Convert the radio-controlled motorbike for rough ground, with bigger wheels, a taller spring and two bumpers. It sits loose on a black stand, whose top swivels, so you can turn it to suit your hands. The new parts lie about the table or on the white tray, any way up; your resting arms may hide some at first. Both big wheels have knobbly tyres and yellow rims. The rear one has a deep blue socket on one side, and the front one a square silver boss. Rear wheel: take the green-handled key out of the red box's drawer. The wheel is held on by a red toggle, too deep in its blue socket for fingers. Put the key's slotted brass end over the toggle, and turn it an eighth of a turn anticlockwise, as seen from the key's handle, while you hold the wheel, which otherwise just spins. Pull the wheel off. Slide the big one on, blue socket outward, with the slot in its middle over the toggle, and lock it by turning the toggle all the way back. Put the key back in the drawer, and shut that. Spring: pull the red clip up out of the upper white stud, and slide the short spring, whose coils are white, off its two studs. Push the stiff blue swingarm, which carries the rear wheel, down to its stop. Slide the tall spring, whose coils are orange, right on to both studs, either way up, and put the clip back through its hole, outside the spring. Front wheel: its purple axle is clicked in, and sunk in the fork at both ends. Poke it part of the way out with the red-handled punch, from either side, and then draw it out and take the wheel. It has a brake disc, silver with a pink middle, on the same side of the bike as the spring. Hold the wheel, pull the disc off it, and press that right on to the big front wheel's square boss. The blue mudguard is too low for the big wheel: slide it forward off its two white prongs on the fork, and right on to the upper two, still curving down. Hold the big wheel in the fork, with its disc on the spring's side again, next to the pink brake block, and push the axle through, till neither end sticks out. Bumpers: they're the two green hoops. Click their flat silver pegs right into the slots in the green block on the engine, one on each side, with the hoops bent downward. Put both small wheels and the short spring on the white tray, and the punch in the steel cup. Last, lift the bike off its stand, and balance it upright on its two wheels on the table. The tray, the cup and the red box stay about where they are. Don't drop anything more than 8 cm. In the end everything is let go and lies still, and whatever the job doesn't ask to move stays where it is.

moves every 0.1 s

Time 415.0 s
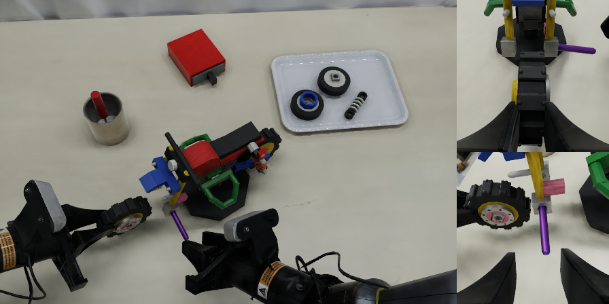C563 R488662297428549550570551550034 L455663304572553545551503414021

R504509498499499497500 L508500506498497498490
R504509498499499497500 L508500506498498498490
R505509498499500497500 L508500505498498498490
R504508498499500497500 L505500504498498498490
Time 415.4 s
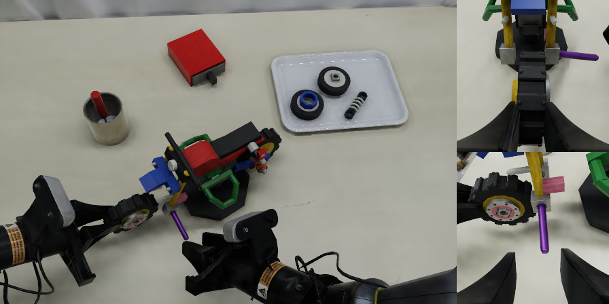C563 R488662297428549550570551550034 L458663306572553545551503414021

R504507498 L503500502498497498490
R504506498 L501500501498497498490
R504506498 L501500501498497498490
R504506498 L501500500498498498490
